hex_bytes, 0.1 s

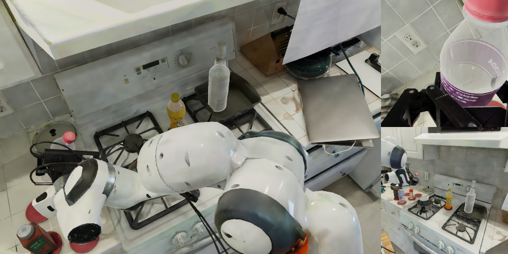R -396 743 472, -50 33 80, 80 53 28, 64. Camera 959, 0 79 61, 100 0 0

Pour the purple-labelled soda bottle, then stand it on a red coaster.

7C178981B86F7AB738B6C
